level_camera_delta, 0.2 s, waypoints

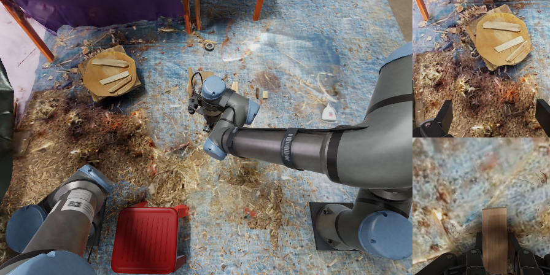R 22 807 337, 0 100 0, 39 0 92, 29. L -537 349 306, 0 89 45, 100 -1 2, 87. Camera 821, 0 95 33, 100 1 0

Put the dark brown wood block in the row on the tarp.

R501491500500500500471 L500500500500500500501
